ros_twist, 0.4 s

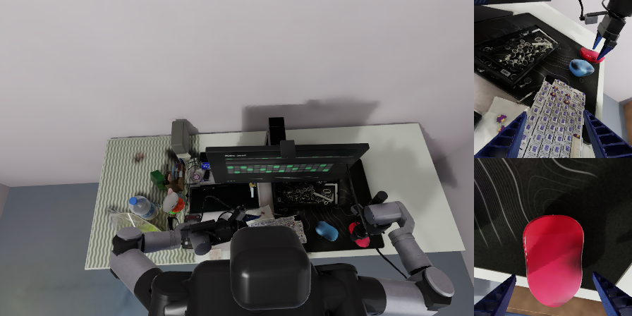R 183 -507 45, -10 -3 -99, 31 -95 -1, 87. L 252 -64 118, 23 -92 -31, -83 -35 43, 66. Camera 59 27 1268, 40 0 -92, -5 -100 -2

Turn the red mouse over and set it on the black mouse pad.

right_twist: {linear: {x: -0.001, y: -0.001, z: -0.045}, angular: {x: 0.00, y: 0.01, z: 0.00}}
right_gripper: {position: 0.046}
left_twist: {linear: {x: 0.001, y: 0.001, z: 0.000}, angular: {x: 0.00, y: 0.00, z: 0.00}}
left_gripper: {position: 0.066}
